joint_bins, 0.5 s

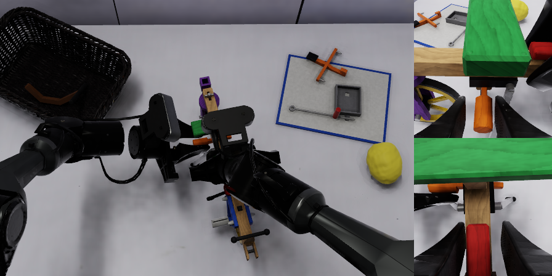R joints 49 108 -73 -23 39 48, 348 -19 117, 49 12 -86, 22 -97 -1, 30. L joints -11 120 -65 90 -55 -42, 389 31 97, 22 -87 -45, -97 -24 -1, 25. Camera 28 14 931, 40 0 -92, 1 -100 0

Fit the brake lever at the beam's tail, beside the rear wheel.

127 128 128 128 127 127 75 128 128 128 128 128 128 64
